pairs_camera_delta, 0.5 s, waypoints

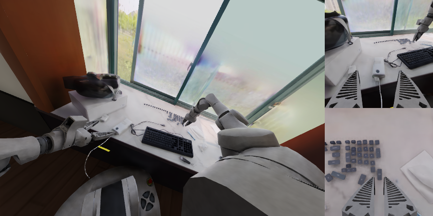R 229 170 948, -26 61 75, 92 39 1, 28. L -342 117 541, 22 -1 98, 85 49 -18, 119. Base. Head -29 44. Camera 653, 31 -75 -59

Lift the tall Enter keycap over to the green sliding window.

R: position x=+2 y=+0 z=+2 rotation rx=+0.3 ry=+0.3 rz=-0.5 grip=+1 | L: position x=+0 y=+1 z=+0 rotation rx=-0.2 ry=-0.1 rz=-0.2 | base forward=+0 left=+0 turn_left=+0.0
